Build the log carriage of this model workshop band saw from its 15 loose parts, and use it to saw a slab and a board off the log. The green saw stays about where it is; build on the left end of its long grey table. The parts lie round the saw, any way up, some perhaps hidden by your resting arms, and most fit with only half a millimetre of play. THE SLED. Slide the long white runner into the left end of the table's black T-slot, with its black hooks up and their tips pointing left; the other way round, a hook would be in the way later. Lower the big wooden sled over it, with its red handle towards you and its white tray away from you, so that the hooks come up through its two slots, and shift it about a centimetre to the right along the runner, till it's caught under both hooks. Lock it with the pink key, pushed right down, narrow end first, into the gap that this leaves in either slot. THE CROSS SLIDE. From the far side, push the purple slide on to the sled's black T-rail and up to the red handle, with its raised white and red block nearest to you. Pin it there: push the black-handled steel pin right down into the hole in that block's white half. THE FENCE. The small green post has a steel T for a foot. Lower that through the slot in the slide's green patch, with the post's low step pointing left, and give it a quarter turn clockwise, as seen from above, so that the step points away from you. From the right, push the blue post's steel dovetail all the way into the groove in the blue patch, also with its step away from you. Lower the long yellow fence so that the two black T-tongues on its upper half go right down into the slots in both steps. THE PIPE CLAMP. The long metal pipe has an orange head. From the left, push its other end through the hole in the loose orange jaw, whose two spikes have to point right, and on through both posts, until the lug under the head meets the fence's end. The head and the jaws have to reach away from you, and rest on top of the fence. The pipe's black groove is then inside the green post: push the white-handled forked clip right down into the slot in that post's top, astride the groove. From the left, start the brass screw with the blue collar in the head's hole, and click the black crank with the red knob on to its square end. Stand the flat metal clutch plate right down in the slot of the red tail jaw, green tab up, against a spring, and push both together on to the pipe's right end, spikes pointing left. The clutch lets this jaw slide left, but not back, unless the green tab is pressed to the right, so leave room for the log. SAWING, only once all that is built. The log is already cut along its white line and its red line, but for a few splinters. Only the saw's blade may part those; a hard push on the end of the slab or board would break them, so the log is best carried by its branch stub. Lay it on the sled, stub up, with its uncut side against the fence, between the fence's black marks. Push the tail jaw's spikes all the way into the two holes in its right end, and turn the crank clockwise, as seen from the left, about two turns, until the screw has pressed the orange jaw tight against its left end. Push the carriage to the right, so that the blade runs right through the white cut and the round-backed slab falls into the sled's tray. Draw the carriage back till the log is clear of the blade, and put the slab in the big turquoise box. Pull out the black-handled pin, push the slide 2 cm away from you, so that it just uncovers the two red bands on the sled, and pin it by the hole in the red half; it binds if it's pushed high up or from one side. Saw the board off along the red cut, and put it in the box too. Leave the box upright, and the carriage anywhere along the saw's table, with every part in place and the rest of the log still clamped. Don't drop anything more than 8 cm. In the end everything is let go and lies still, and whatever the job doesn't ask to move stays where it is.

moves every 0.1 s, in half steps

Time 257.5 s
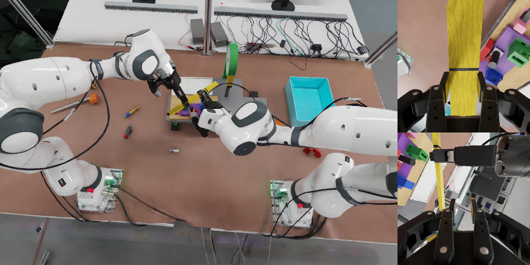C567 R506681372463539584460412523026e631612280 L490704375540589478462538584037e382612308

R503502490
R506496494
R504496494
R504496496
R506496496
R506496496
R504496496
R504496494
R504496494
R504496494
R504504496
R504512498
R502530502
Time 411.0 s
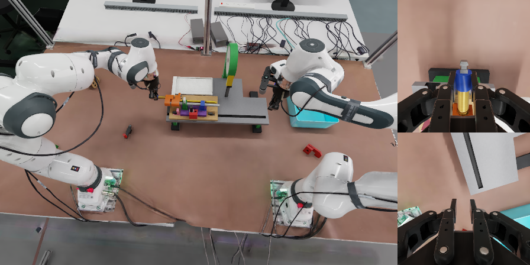C567 R588701369500600501534499594022e665619276 L447734402500600497501503600020e383614317

L528500499
L528502499
L528502499
L528502499
L528502499
L528502499
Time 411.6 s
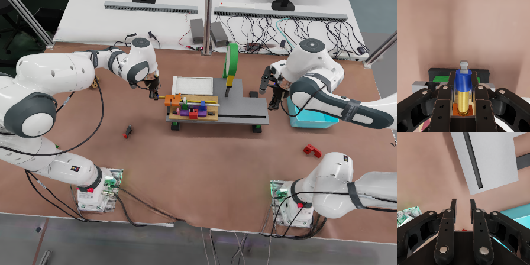C567 R588701369500600501534499594022e665619276 L447733402499600497501503600020e384615317

L526502499
L522502499
L510502500
hold
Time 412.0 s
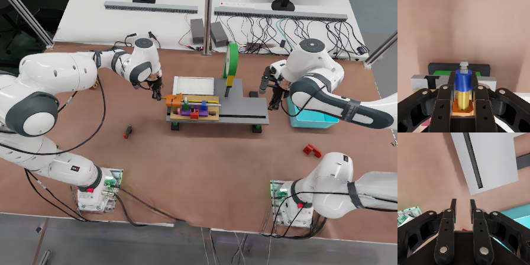C567 R588701369500600501534499594022e665619276 L451734402500600498501502600020e384615318

L496500500
L496500500
L496500500
L496500500
L496500500
L496500500
L496500500
L496500500
L496500500
L498498500500500498514
L498496500500500500512
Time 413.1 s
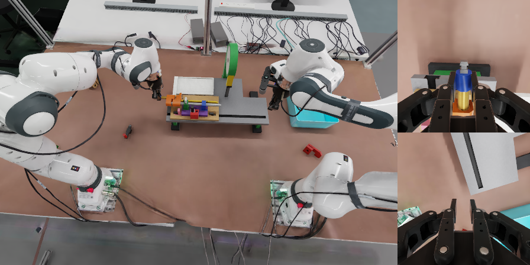C567 R588701369500600501534499594022e665619276 L451734402501600497501503600023e384615318

L500496500500500500512
L496496498500500502505
L494490494
L492484492
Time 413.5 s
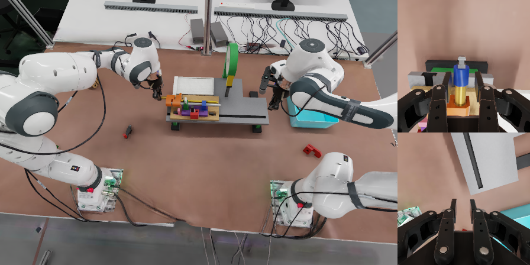C567 R588701369500600501534499594022e665619276 L452733403502600499501501600032e384615318

L490474493
L488466491
L485464487496502506500
L483462485496502506500
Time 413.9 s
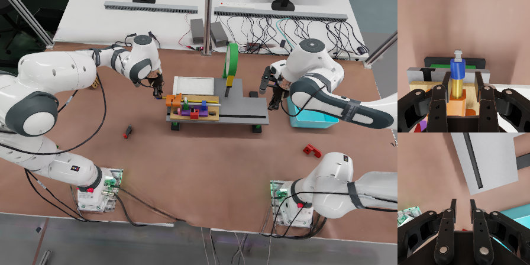C567 R588701369500600501534499594022e665619276 L453730405503600499500501600032e384615318

L481470483496502506500
L479478481496502506500
L477484479496502506500
L477486479496502506500
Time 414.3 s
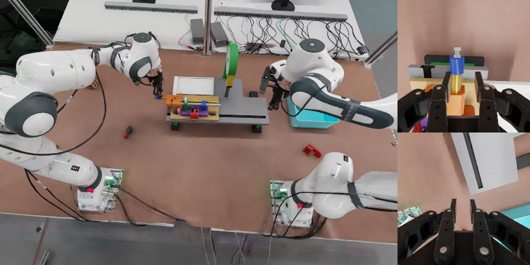C567 R588701369500600501534499594022e665619276 L453729405504600499500501600032e384615318

L477488479496502508500
L477488479496504508500
L477488479496504508500
L477488479496502508500
L475488481496502506500
L475488481496502506500
L475486481496502506500
L477488479496504508500
L477488479496504508500
L477486479496504508500
L477486481498504506500
L477486481498504506500
L477476481498504506500
L477464481498504506500
L471456479496508506500
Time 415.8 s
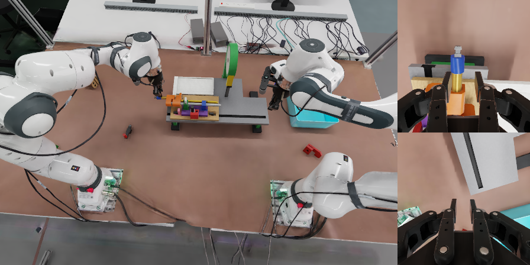C567 R588701369500600501534499594022e665619276 L453727405504600499500501600032e384615317

L465452476496514508500
L452460470494524506512
L442472465494530506512
L424494454492542506512
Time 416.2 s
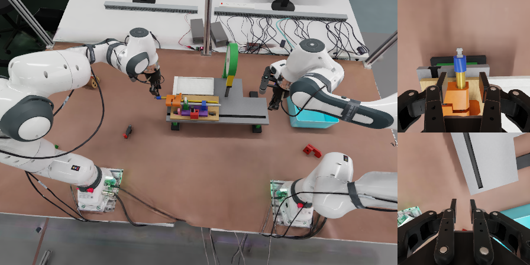C567 R588701369500600501534499594022e665619276 L451723404503600498510502599044e383614314

L405514445490554506500
L389536433488566505500
L378548428488574503500
L376556426488578501500
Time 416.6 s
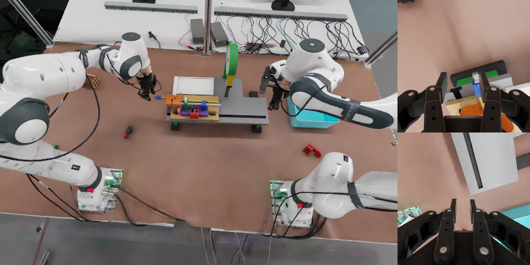C567 R588701369500600501534499594022e665619276 L439729398502600491542507591044e381613311

L378560426490582499500
L384562426490582497500
L388564427490582495500
L390564427490582493500
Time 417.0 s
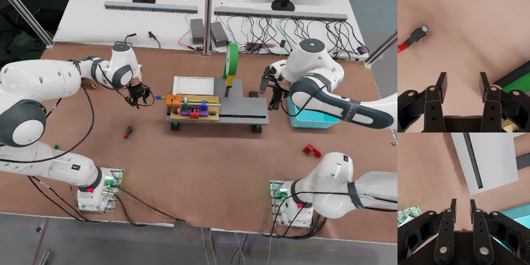C567 R588701369500600501534499594022e665619276 L425740391500599486575509565044e379612309

L392566429490582493500
L396568429490582491500
L400570429490584491500
L408570430487580489500
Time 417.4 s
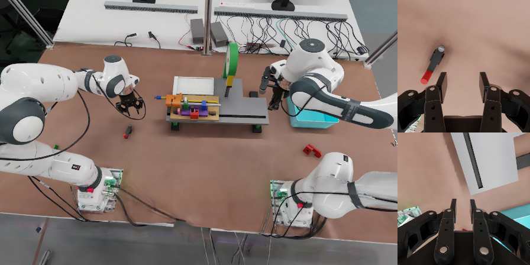C567 R588701369500600501534499594022e665619276 L412751384499598481596506529044e377612309

L415572434487578489500
L429568443488568491500
L441568451488560493500
L456560460490548495500
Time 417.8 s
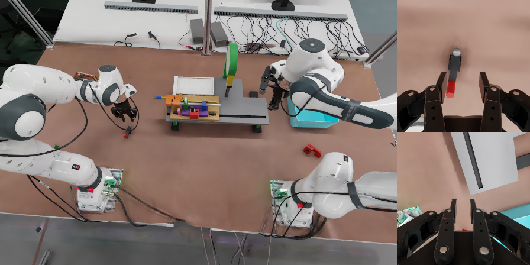C567 R588701369500600501534499594022e665619276 L403760378499597477600500497044e377612311

L464552466490540497500
L470548469492526498500
L473546471494518502500
L477540473496512502500
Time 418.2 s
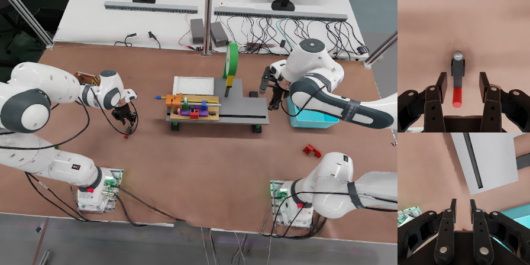C567 R588701369500600501534499594022e665619276 L402767376499597476599498487044e378614316

L477534473496510504500
L479522477496508504500
L479514479496508504500
L479508481496508504500
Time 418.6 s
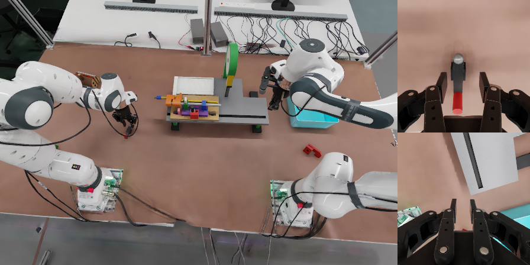C567 R588701369500600501534499594022e665619276 L401770375499597476599497486044e378614319

L479506481496508504500
L479504481496508504500
L479504481496508504500
L479504481496508504500
L479504481496508504500
L479504481496508504500
L481504481496508504500
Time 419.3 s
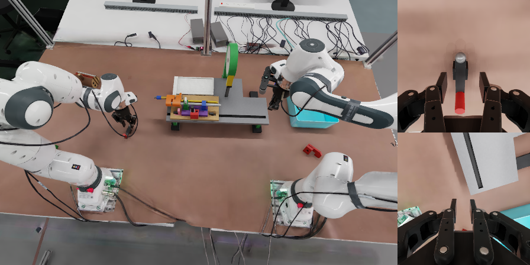C567 R588701369500600501534499594022e665619276 L400770374498597475599498485044e378614319

L487502485496506502500
L494500490
L498498494
L500496496
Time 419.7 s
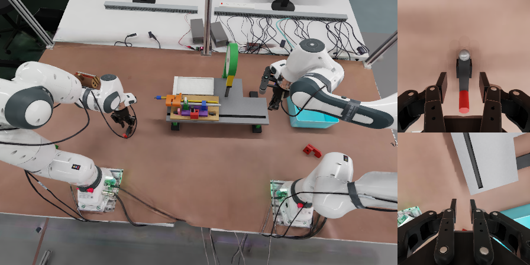C567 R588701369500600501534499594022e665619276 L399771373497597475599498483044e378614319

L500496496
L500496496
L500496496
L500496496
L500496496
L500496496
hold
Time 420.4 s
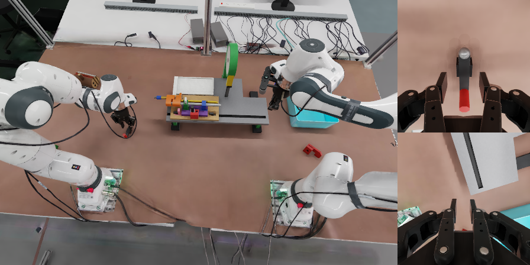C567 R588701369500600501534499594022e665619276 L399771373497596474598499483044e378614319

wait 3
L500500500
L502504500
L502506500
L502510498
L500514498
L500518496
L500524496
L500532494
L500536494
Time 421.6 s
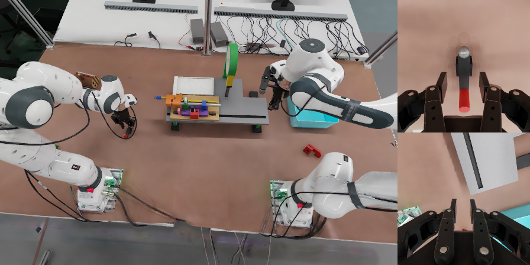C567 R588701369500600501534499594022e665619276 L398772372496596473598499482044e378615320

L502538494
L502534496
L502532498
L502530498
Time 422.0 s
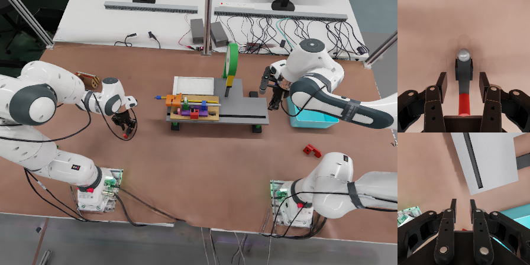C567 R588701369500600501534499594022e665619276 L398775371496596473598499482044e379615322

L502528498
L502528498
L502524498
L502520500
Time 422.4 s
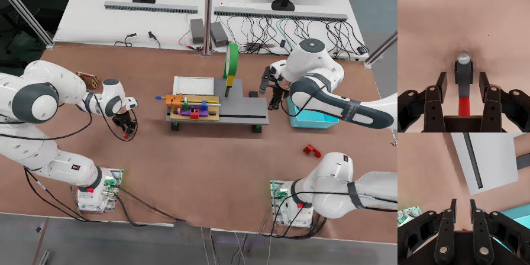C567 R588701369500600501534499594022e665619276 L398777371496596473598498482044e379616324

L502516500
L502514500
L502514502
L502514502
L502514502
L502514502
L502514502
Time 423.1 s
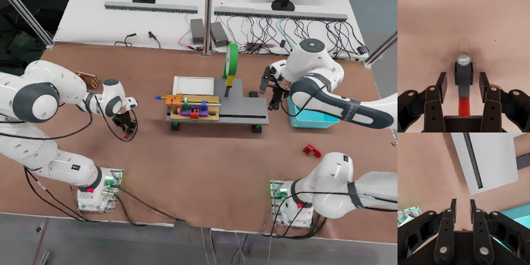C567 R588701369500600501534499594022e665619276 L398777371497596473598498482044e379616325

L500512500
L500510498
L500506498
hold
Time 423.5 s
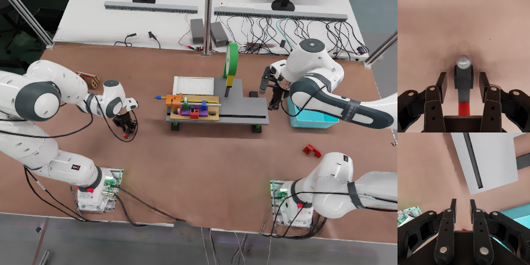C567 R588701369500600501534499594022e665619276 L398779371497596474598498482044e380617326

hold
hold
hold
L500498500500498502460
L500498500500498502460
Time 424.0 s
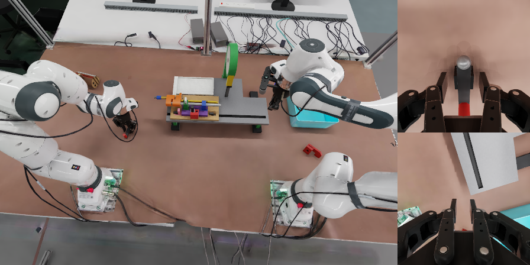C567 R588701369500600501534499594022e665619276 L398779371497596474598499482036e380617326

L500498500500498500460
L502498498500498500473
L502498498500498500476
L502498498500498500476
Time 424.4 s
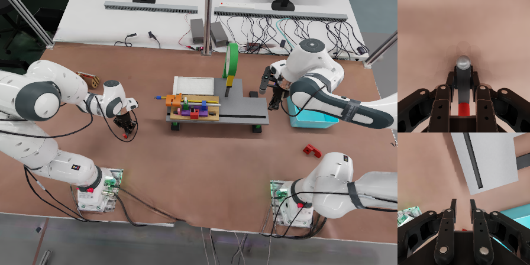C567 R588701369500600501534499594022e665619276 L398779371496596474598499482024e380617326

L502498498500498500476
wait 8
L502482500
L502468500
L502448500500500496490
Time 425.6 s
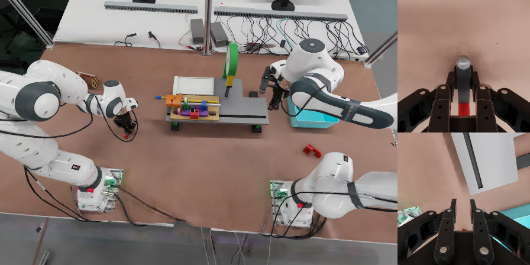C567 R588701369500600501534499594022e665619276 L399778371496596474598499483024e379616325

L502432502500500494490
L508422508501500480490
L511420513500502468490
L517416523498504452490
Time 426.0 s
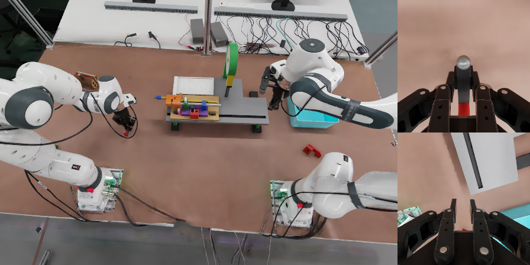C567 R588701369500600501534499594022e665619276 L401770372506596473598490485024e377614318

L518414531497504440490
L526408547494504428490
L539404562494504420490
L550404578494502414490
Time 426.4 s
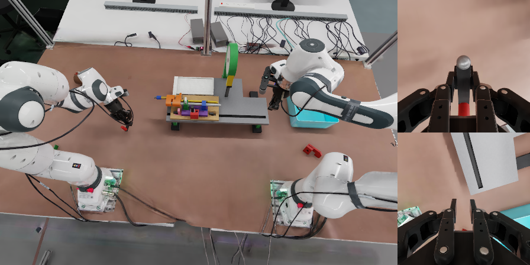C567 R588701369500600501534499594022e665619276 L406759375538587469589457487024e374613315

L556408585494500412490
L559420593494498412490
L557434597492498412490
L559444599490498412490
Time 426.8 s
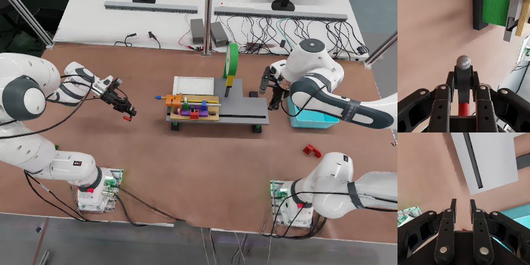C567 R588701369500600501534499594022e665619276 L415744384572562468563423492024e371615322

L561450599490496410490
L563456595490496414490
L563460589492494416490
L558468575494496428490
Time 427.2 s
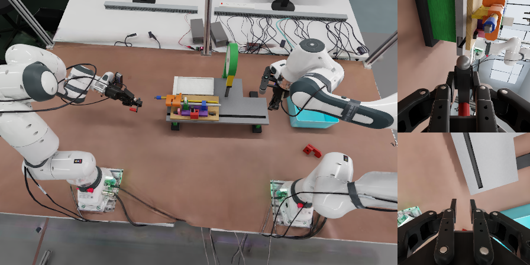C567 R588701369500600501534499594022e665619276 L425736394591526468527404501024e368624341

L555474565497496436490
L545480552499496448490
L538482542502496458490
L534486532505496472490
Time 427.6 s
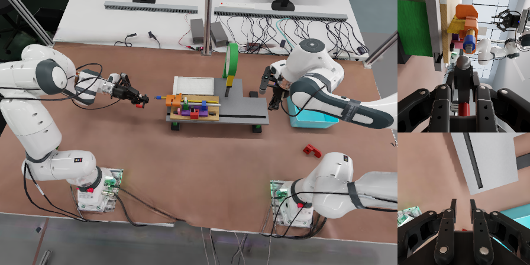C567 R588701369500600501534499594022e665619276 L434734398595503468505400506024e366633352

L535488528507496482490
L529488525507496488490
L525488523507496490490
L513494521508496492490
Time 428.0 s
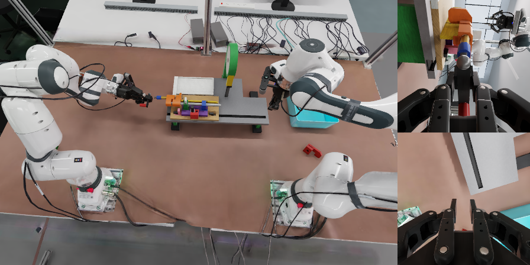C567 R588701369500600501534499594022e665619276 L438733399595499469501400507024e367634354

L505498522508496494490
L501500522508496494490
L499500522508496494490
L499500522508496494490
L499500520508496494490
L499500520508496494490
L499500520508496494490
L499500520508496494490
L499500520508496494490
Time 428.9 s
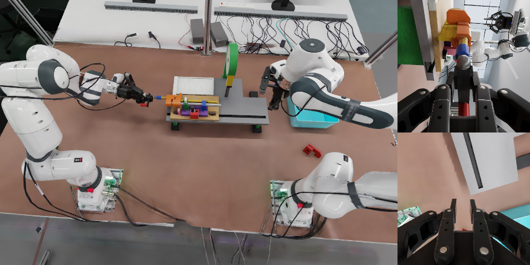C567 R588701369500600501534499594022e665619276 L439732399595498469500400506024e367634354

L499502518508498496490
L499502514
L499502510
L498502506
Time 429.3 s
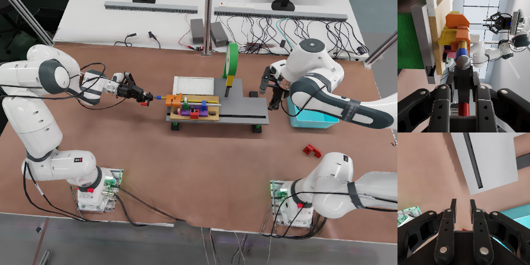C567 R588701369500600501534499594022e665619276 L439733401595498470499400503024e367635354

L498500504
L498500504
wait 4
L504498502
L510498500
L510498500
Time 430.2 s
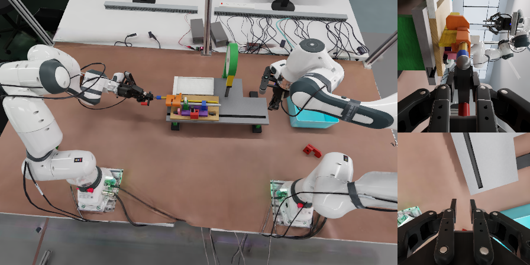C567 R588701369500600501534499594022e665619276 L439733402595498470499400503024e367635355

L508498500
L506498500
L504500500
L504500500
L504500498
L504500498
L504500498
L504500498
L504500498
hold
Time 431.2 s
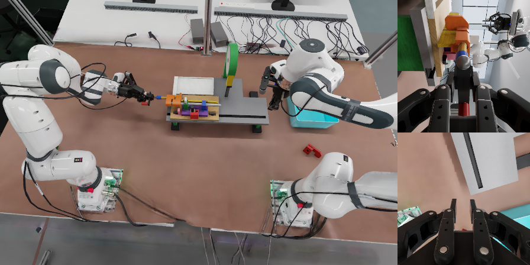C567 R588701369500600501534499594022e665619276 L440733401595498470498400503024e367635355

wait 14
L506500500
L512500499
L516500499
L518500497
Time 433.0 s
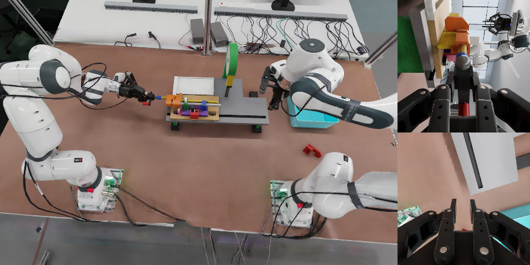C567 R588701369500600501534499594022e665619276 L441733402595498470498400502024e367635355

L514500497
L512498495
L508498498
L504498498
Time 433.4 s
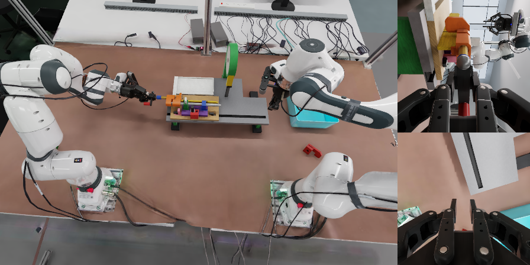C567 R588701369500600501534499594022e665619276 L443733402595498470498400502024e368635355

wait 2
L504498498
L508498498
L512498497
L516498497
L516498497
